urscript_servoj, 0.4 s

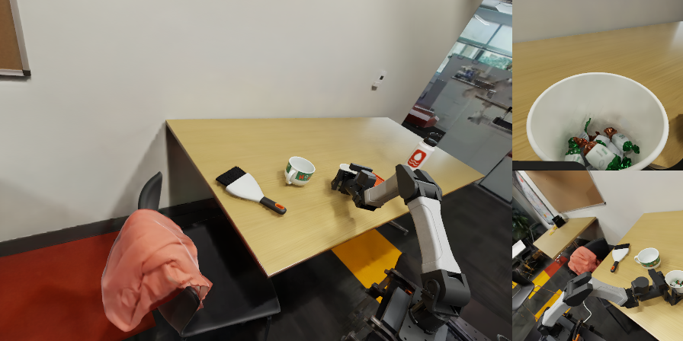R joints -48 159 95 50 -1 0, 485 439 16, 72 66 -24, 68 -74 1, 74. Camera -640 215 645, 71 43 -55, 65 -70 29
servoj([-0.8369, 2.7697, 1.6549, 0.8712, -0.0093, -0.0076])
rq_move(0)

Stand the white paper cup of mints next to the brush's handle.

servoj([-0.8369, 2.7374, 1.6395, 0.8559, -0.0094, -0.0076])
rq_move(30)
